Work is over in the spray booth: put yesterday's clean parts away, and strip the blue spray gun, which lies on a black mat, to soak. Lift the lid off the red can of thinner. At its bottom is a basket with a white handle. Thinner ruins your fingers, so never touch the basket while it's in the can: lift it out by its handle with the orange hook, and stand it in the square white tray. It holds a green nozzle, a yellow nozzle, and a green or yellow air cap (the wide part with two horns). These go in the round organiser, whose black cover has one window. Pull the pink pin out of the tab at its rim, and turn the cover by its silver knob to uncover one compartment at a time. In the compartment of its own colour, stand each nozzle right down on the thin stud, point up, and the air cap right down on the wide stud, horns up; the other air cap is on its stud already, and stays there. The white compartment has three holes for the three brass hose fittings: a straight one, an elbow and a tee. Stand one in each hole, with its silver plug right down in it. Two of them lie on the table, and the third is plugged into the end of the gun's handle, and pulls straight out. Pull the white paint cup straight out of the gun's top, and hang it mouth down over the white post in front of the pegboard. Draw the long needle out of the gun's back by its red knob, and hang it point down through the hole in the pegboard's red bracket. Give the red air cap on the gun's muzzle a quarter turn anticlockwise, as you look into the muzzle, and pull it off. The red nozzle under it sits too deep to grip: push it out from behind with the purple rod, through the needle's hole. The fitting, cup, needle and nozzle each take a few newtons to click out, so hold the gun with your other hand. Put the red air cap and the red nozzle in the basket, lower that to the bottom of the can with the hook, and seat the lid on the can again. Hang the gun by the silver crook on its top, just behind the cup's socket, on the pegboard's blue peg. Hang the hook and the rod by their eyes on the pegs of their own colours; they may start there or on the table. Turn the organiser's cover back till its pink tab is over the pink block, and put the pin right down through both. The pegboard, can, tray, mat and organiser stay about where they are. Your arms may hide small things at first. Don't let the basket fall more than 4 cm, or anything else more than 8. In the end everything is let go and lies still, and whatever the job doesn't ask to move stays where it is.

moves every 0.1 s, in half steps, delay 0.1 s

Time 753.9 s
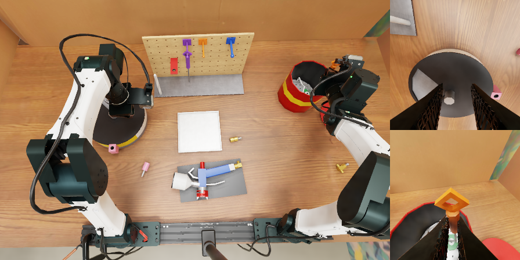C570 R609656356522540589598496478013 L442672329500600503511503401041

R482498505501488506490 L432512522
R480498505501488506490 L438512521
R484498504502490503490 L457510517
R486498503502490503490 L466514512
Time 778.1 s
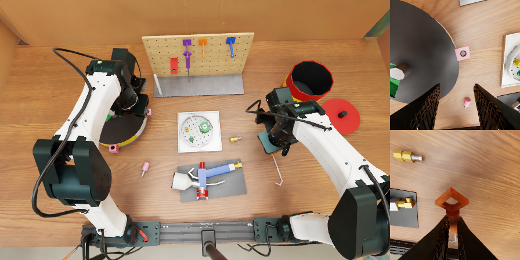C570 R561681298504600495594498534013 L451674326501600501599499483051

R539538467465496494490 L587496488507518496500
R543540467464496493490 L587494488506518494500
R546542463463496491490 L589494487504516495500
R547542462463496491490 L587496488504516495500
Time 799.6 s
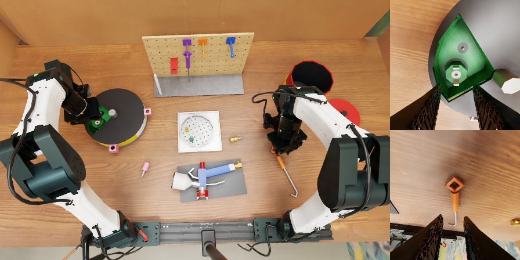C570 R572686294513593466593500537031 L408681325500600502597500523047

L568436494514528501500
L588444497513536499500
L592448497515538498500
L585450496515536498500
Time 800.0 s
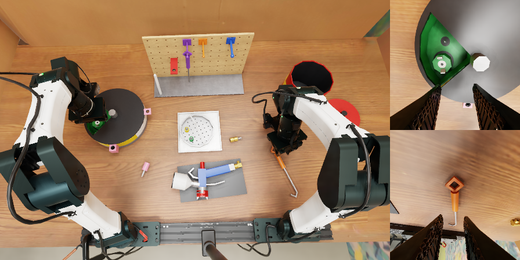C570 R572686294513593466593500537031 L417676323499600504600500510047

L586454493514536497496
L590458493515538494500
L587462492515536494500
L593464494515538494500
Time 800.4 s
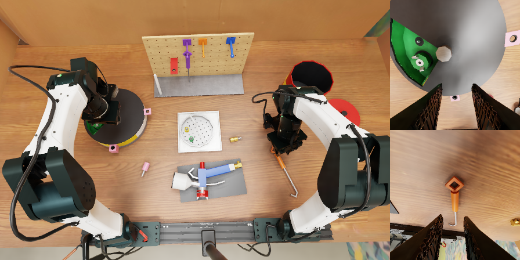C570 R572686294513593466593500537031 L430673320500600505600500490044

L596466495517538493500
L583470497517532493500
L580472496516532491500
L580474496514530492500
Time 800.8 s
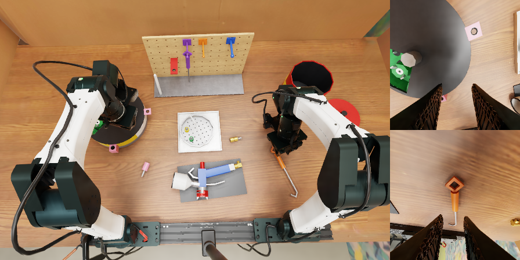C570 R572686294513593466593500537031 L442673318502600507596500472044

L590476493514534492500
L595478493515536489500
L596480492515538489494
L600484490515540489494
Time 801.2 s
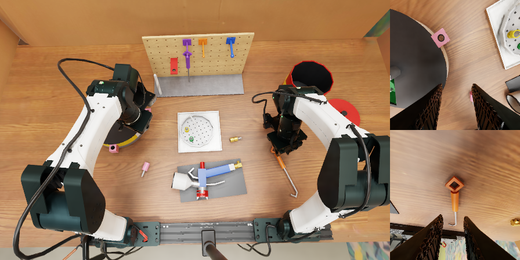C570 R572686294513593466593500537031 L455674316504600507589500455042

L593484489514536488500
L589494487510534490500
L587502488508534489500
L591512486504536491500
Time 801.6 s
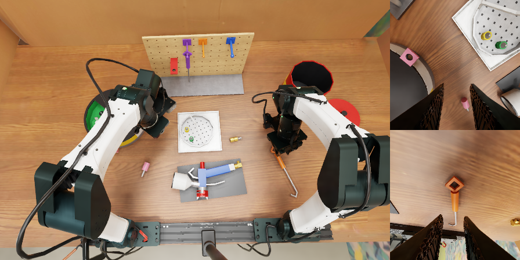C570 R572686294513593466593500537031 L468677314507599509579500438038

L568506490502526492500
L567514488502526492500
L568518490502526492500
L573520487501526490500
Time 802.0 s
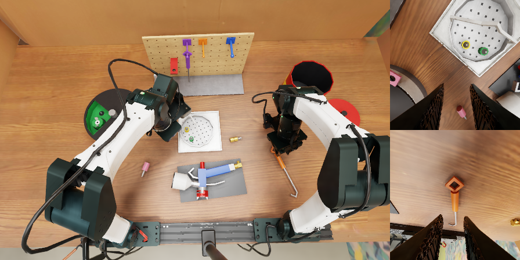C570 R572686294513593466593500537031 L477679313509599509569501427038

L566518486500524491500
L549508489500516491500
L543506492501514493500
L540506494502514492500
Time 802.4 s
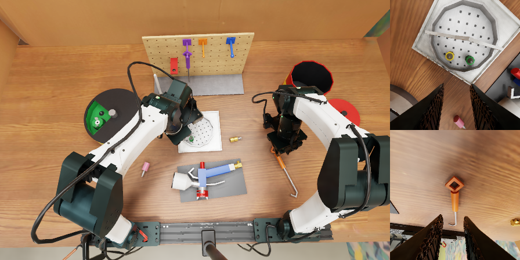C570 R572686294513593466593500537031 L485683312510599508560501420038

L540508494502514492500
L536508491501512493500
L535506492501510493500
L533506493501510493500
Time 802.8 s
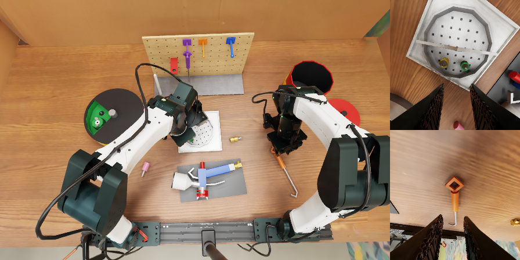C570 R572686294513593466593500537031 L488685311511599509556501417038

L533506493501510493500
L530504492501508493500
L526500493499506494500
L522498494499504494500
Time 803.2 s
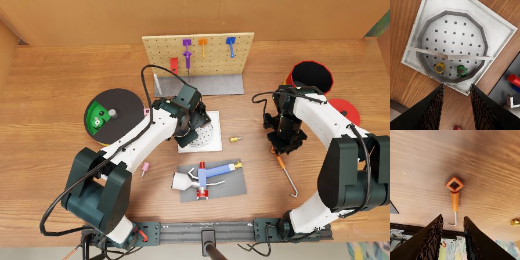C570 R572686294513593466593500537031 L490686311511599509553502415038

L519496496501504493500
L520494498501504493500
L519492496501504493500
L519492496501504493500
L518492499501502493500
